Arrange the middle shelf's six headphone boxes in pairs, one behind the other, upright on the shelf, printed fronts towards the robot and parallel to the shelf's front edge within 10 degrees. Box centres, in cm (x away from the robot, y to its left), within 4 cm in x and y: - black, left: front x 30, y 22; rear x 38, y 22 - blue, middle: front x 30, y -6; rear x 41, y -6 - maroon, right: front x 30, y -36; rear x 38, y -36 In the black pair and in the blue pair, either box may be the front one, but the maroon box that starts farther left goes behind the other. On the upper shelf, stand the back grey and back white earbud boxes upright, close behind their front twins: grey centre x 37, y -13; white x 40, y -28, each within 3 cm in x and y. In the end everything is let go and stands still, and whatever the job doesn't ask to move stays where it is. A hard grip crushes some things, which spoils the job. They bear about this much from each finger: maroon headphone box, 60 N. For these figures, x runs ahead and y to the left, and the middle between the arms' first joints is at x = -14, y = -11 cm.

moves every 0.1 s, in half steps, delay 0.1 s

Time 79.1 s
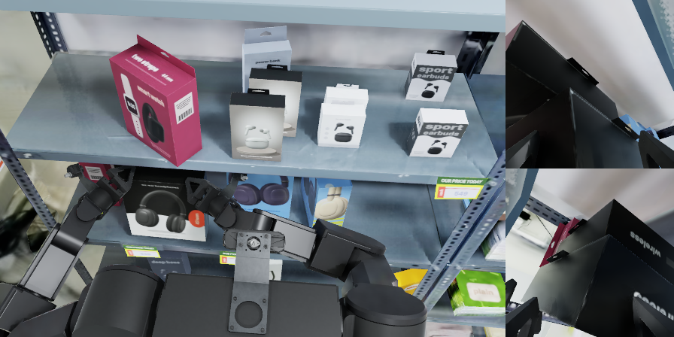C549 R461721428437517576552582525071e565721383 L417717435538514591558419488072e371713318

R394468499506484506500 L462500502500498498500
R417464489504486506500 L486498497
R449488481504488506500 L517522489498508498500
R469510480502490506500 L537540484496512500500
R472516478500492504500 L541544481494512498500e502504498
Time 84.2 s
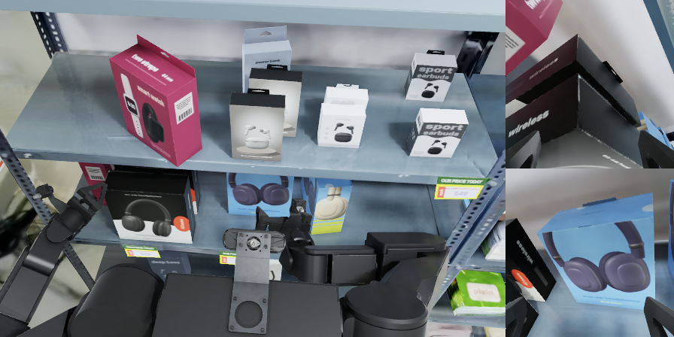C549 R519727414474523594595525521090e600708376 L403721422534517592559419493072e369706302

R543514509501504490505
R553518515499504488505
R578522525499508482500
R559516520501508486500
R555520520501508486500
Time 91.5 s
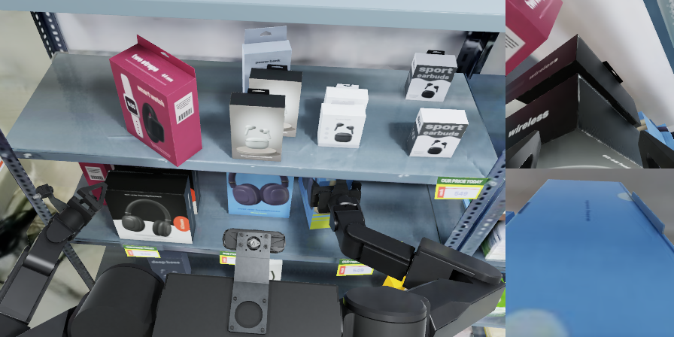C549 R553734443489527596599501511085e618708357 L403721422534517592559419493072e369706302

R512492501
R508500497
R504506496
R500508496
hold
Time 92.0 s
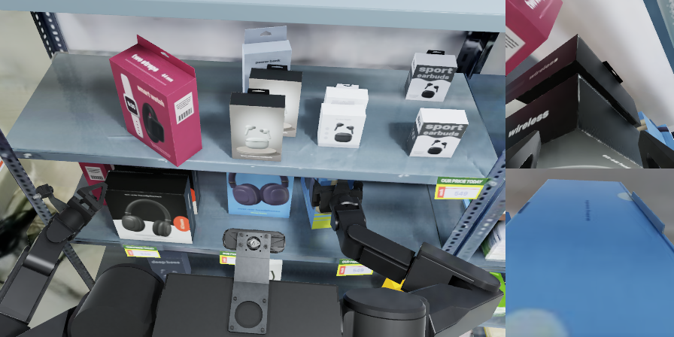C549 R554735443490528595599500510085e618710356 L403721422534517592559419493072e369706302

R498492504
R500494502
hold
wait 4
R512500473500488500490
R525498446500478500490
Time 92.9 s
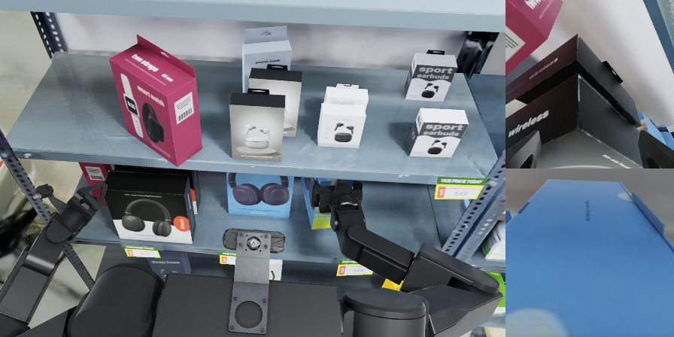C549 R552733441482526595598501518085e621708351 L403721422534517592559419493072e369706302

R549500425498480498490
R545504447498490496490
R523498448498484500490
R508488439500472504490
R524494432498476500490
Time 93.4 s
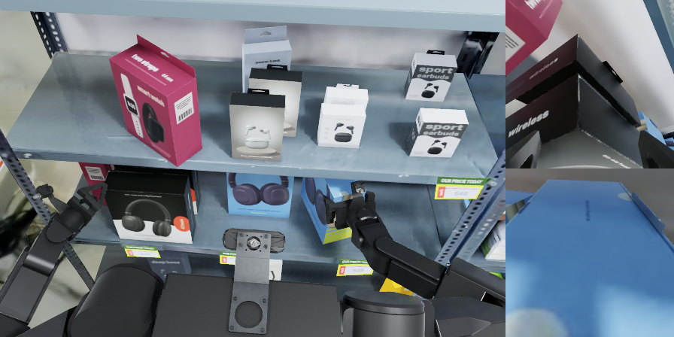C549 R558732427464526590593500537085e631698339 L403721422534517592559419493072e369706302

R536504438496478496490
R512502437498468498490
R498500442498464498490
R498512446496464496490
R493514456498464496490
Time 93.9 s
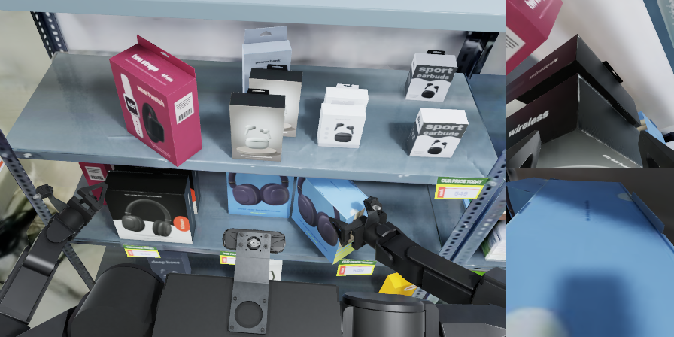C549 R556733411437527573576500565085e637687330 L403721422534517592559419493072e369706302

R494508468498466498490
R479500489500468498490
R464502502500468496490
R447502519500470500490
R432500530500472502490
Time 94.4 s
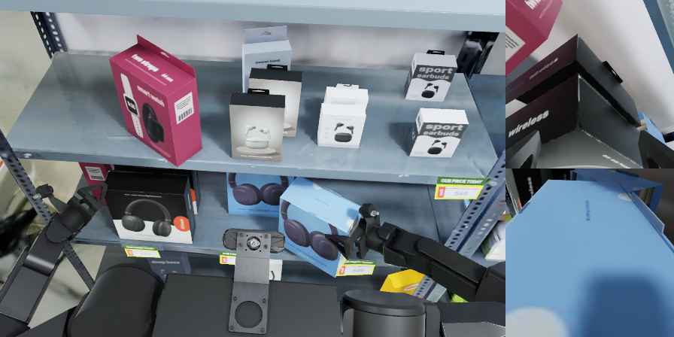C549 R547733408418529550552499586085e636687335 L403721422534517592559419493072e369706302

R438500532500476502490
R442500534500478500490
R442504536498478498490
R434502536500476502490
R434502538500476502490
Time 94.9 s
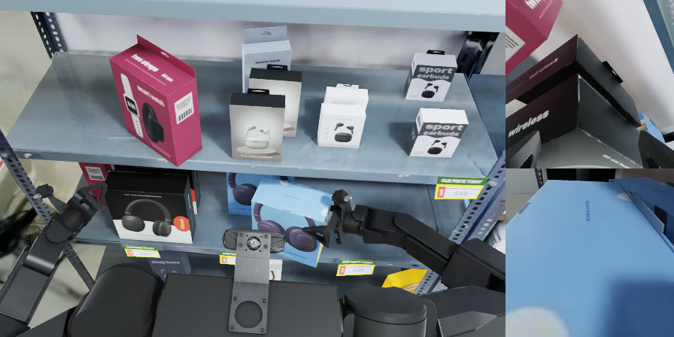C549 R532733414409528532533499595085e628694349 L403721422534517592559419493072e369706302

R436504540498478500490
R437504542498480500490
R462500531500490500490
R468504528500494498490
R465506522498492498490
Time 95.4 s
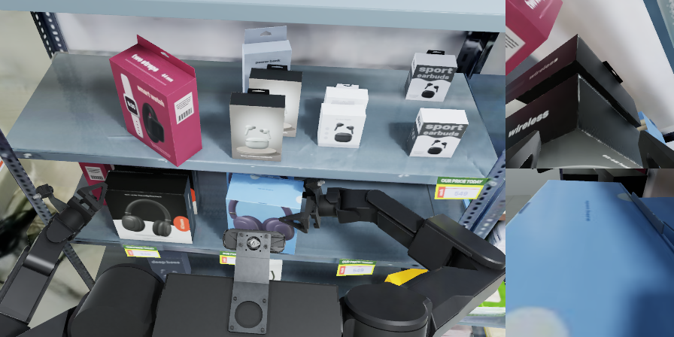C549 R518734421405528516517499599085e617698365 L403721422534517592559419493072e369706302

R462506529498492498490
R459498523498492502490
R471500516498494500490
R483504515498496500490
R493508512
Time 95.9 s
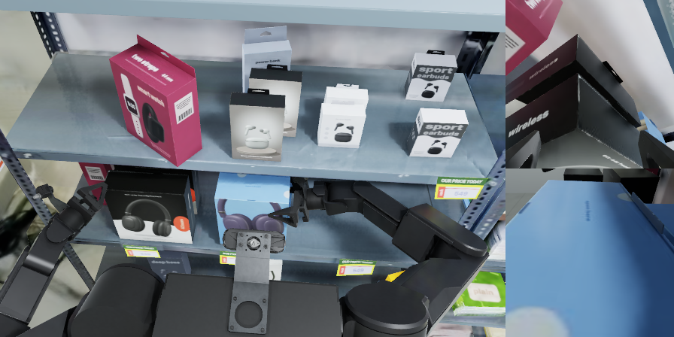C549 R511735425405528511511500599085e611699371 L403721422534517592559419493072e369706302

R495512508
R496514504
R494516500
R494518498
R494518496
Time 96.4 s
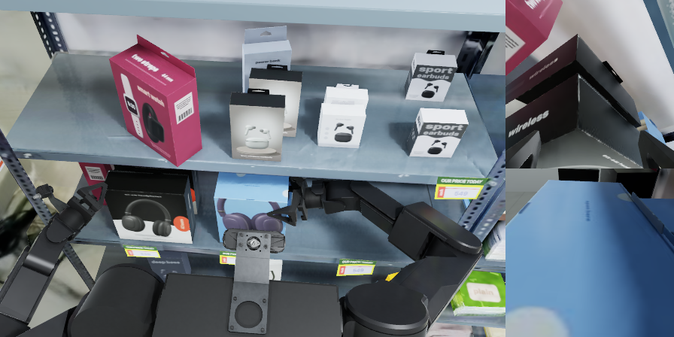C549 R511736427405528511511498599085e610700373 L403721422534517592559419493072e369706302

R496516494
R496512494
R495510492
R495510492
R495510492
R495508492
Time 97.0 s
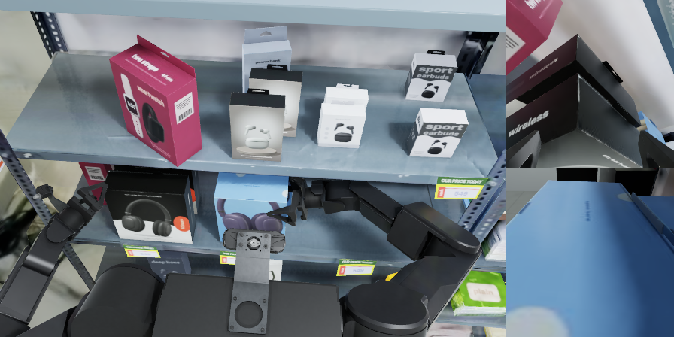C549 R511738427405528511511498599085e609700373 L403721422534517592559419493072e369706302

R496506494
hold
hold
hold
hold
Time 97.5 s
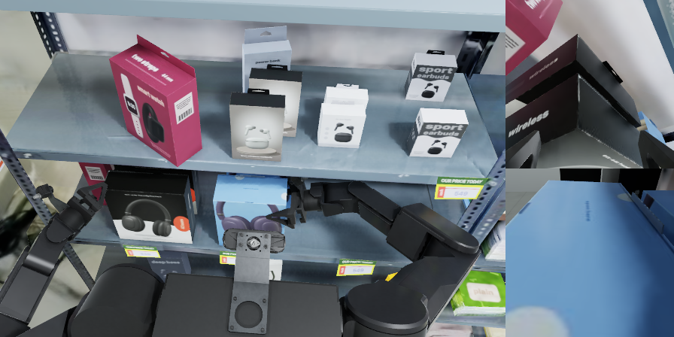C549 R510739426405528510511500599085e609701373 L403721422534517592559419493072e370707302

hold
Le514524495
Le529550490
L496492502e541568489
L496484504e542566495
L498490502e546568499
Le554576500
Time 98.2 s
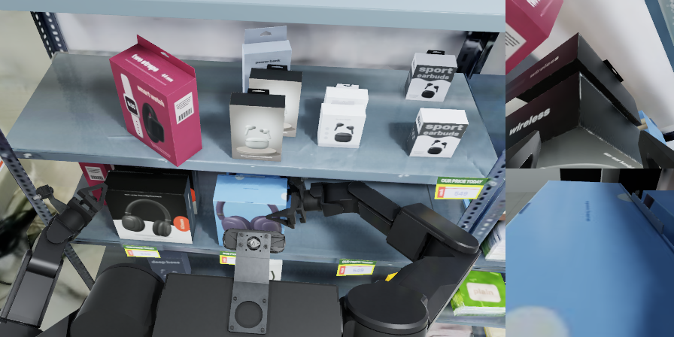C549 R510739426405528510511500599085e609701373 L403721422534517592559420493072e376716301

Le550566501
hold
hold
hold
hold
